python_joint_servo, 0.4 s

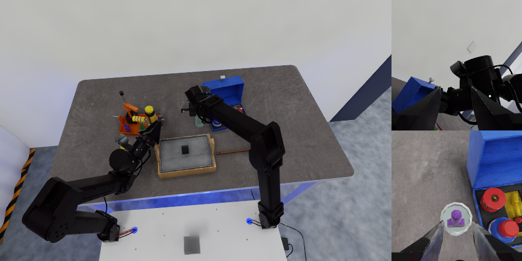R joints 32 114 97 -37 22 26, 471 -80 149, 64 -1 -77, -1 -100 1, 32. L joints -29 80 21 76 8 -44, 321 95 261, 76 -59 28, -60 -47 65, 33. Camera -127 -16 881, 55 -4 -83, -8 -100 -1
right.servo_j([0.560, 1.993, 1.698, -0.640, 0.379, 0.451])
right.gripper.move(0.032)
left.servo_j([-0.506, 1.394, 0.362, 1.326, 0.139, -0.773])
left.gripper.move(0.033)

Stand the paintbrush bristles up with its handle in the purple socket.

right.servo_j([0.541, 2.041, 1.715, -0.600, 0.357, 0.426])
right.gripper.move(0.030)
left.gripper.move(0.034)
